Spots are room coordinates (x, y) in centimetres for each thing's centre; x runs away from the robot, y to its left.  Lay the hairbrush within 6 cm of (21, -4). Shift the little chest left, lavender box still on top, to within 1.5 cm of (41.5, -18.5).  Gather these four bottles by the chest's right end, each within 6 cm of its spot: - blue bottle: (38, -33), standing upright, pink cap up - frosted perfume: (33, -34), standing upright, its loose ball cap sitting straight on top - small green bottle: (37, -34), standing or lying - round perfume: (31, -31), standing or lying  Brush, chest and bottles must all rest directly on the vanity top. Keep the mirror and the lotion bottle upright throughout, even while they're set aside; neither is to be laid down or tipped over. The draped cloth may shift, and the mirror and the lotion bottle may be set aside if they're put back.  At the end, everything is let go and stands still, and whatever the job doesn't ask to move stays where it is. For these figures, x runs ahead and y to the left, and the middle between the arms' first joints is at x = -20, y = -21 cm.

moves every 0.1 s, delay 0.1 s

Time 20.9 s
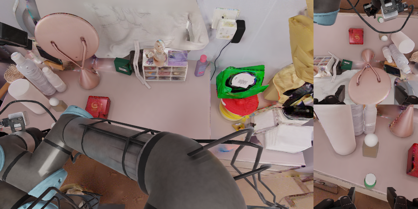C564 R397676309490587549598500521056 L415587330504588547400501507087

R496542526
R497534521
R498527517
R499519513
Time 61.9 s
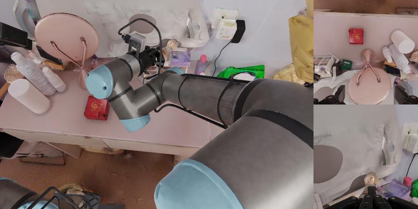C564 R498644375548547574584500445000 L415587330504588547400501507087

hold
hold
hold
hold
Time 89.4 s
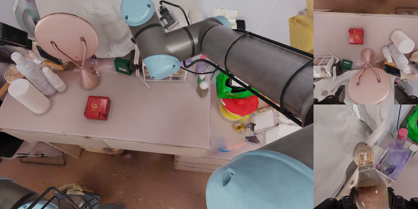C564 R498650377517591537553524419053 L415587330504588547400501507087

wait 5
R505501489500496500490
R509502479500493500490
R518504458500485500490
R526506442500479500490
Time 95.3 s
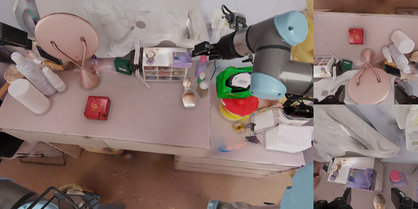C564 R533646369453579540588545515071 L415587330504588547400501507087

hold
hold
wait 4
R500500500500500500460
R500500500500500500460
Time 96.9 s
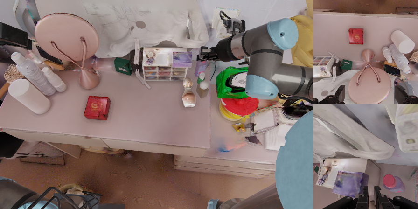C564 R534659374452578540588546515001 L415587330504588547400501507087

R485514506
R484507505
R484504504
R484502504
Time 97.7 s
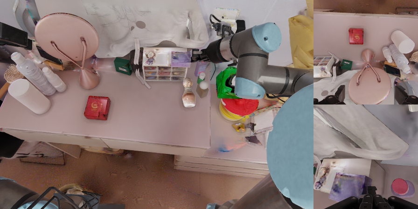C564 R528661376452578540588546515000 L415587330504588547400501507087

R501493497
R508487493
R515480488
R520474484
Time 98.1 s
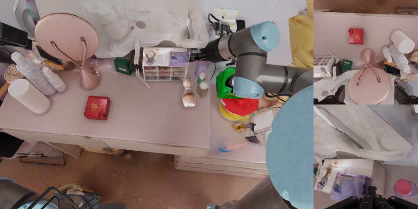C564 R529659375452579540588545515000 L415587330504588547400501507087

R520475484
R518477485
R512484489
R507490493
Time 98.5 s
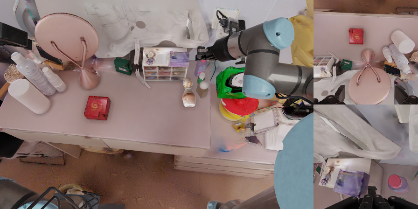C564 R533654372452578540588545515000 L415587330504588547400501507087

R504494496
R502497498
R501499498
R500499499
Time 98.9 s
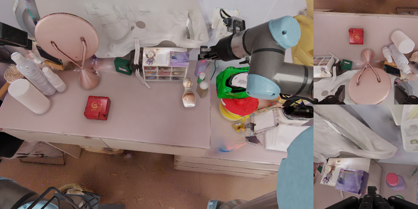C564 R534653371452578540588545515000 L415587330504588547400501507087

hold
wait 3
R506498496500500498540 L496503501500500500460
R512495491500500497540 L491507502500501500460
R527489481501499493540 L479516506499502500460
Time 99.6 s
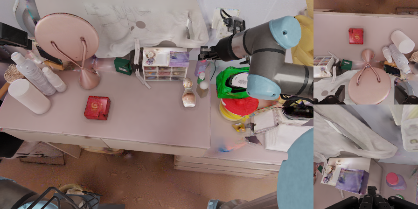C564 R534652371453579540588545516000 L414587330504588547400501507087

R540483472502499490540 L469525509498502500490
R556476461504499486540 L452538514497504501472
R567471452504499483540 L439548518497504501487
R575468446505499481540 L428556521496505501500
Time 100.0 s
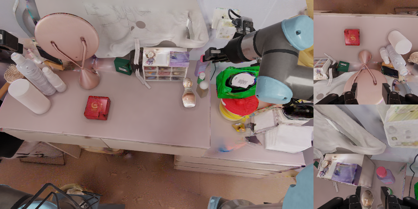C564 R545648364460582541591537517040 L406594333505589545400501510048

R579467443505499479540 L421561522496506501500
R580466442505499479540 L417563523496506501500
R580466441505499479529 L415565523496506501500
R574469446504499481515 L414566523496506501500
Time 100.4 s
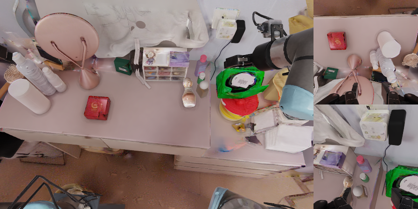C564 R564639350474585545596520519079 L387608339506591542401500514045

R567472450504499482508 L414566522496506501500
R555477459503499486500 L414566522496506501500
R544481467503500488500 L414566523496507501500
R532487476502500492500 L414565523496507501500
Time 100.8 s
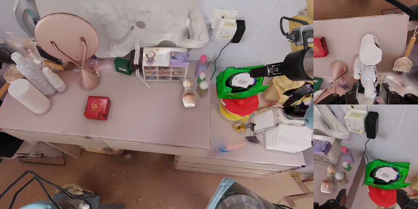C564 R581632338486587548598504521087 L364626345508592537402500520045

R523491483501500494500 L414566523496507501500
R514495489500500496500 L414566523496506501500
R508497494 L415566523496506501500
R505499497 L420562522496506501500
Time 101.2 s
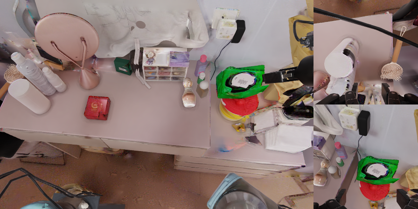C564 R585630335489587549598500521087 L344642350509594533403500526045

R503499499 L425558521496506501500
L436549518497505501500
L446541515497504501500
L461530511498503500500
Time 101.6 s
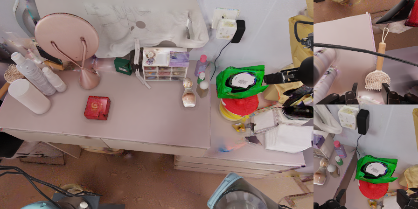C564 R585630335490587548598500521087 L328654355509595530405500530045

L472521508
L480515505
L486511504
L491507502
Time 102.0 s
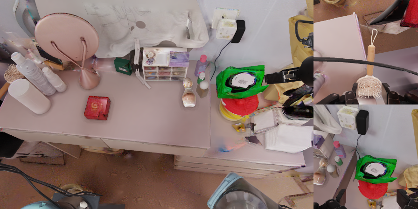C564 R585630335490587548598500521087 L322658356510595529405500531045

L494505501
L496503501
L498501501
hold
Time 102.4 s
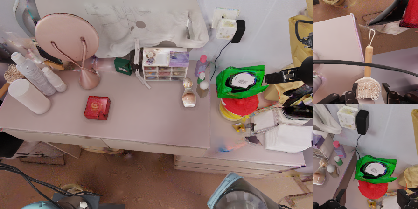C564 R585630335490587548598500521087 L321659357510595529405501531045

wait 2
L500510503
L502519506
L503533510500501501500
L506545513
L507553515500502500500
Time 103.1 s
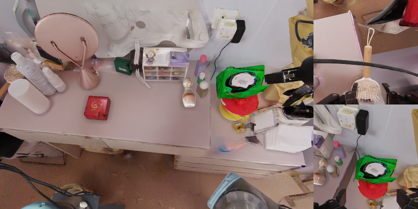C564 R585630335490587548598500521087 L321666359510595530405500532045

L507558516
L508559516500502500500
L508558516
L507550513499502500500
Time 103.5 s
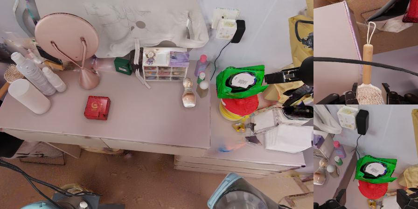C564 R585630335490587548598500521087 L323679363510595530406500533045

L506542511
L505532508
L504524506
L503516504
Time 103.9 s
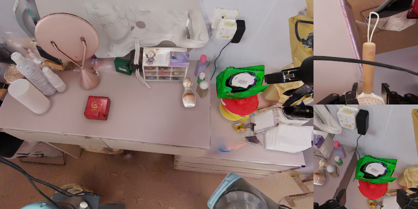C564 R585630335490587548598500521087 L324688365510595529406500534045

L503512503
L502507502
L502505501
L501503500
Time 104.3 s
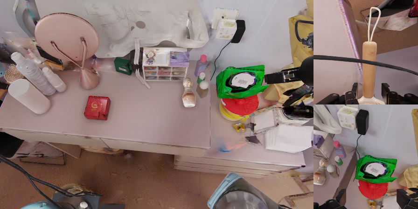C564 R585630335490587548598500521087 L324690366511595529406500534045

L501502500
hold
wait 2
L501500499500500500460
L501500499500500500460
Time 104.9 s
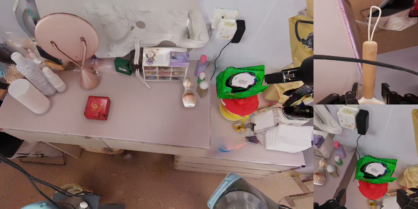C564 R585630335490587548598500521087 L324690366510595529406500534045

L500500499500500500460
hold
L500499500500500500470
L500498500500500500478
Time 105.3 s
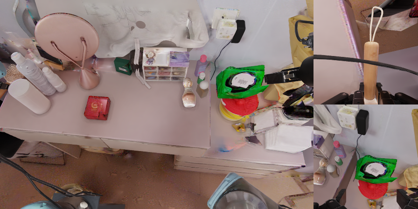C564 R585630335490587548598500521087 L324690366511595528406500534023

L499488499500500500478
L499478498500500500478
L499472498
L498469498
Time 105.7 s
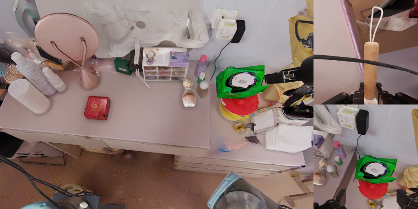C564 R585630335490587548598500521087 L324687365511595528406500534023

L498476498
L498483499
L499490500
L499494500
